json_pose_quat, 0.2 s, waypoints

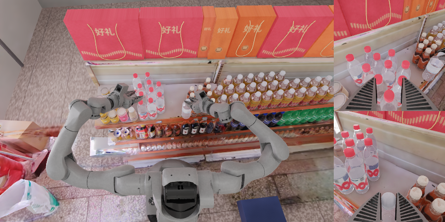R 540 -91 204, 63 43 -65, 57 -82 1, 30. L 519 216 307, 63 -44 -64, -57 -82 0, 52. Camera -140 42 1267, 50 0 -87, -1 -100 -1
{"right": {"position": [0.540, -0.091, 0.204], "rotation": [0.123, -0.866, -0.273, -0.401], "gripper": 0.030}, "left": {"position": [0.519, 0.216, 0.307], "rotation": [0.128, 0.864, -0.271, 0.405], "gripper": 0.052}}

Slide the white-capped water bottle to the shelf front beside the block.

{"right": {"position": [0.541, -0.091, 0.218], "rotation": [0.123, -0.865, -0.273, -0.403], "gripper": 0.018}, "left": {"rotation": [0.129, 0.864, -0.271, 0.405], "gripper": 0.054}}
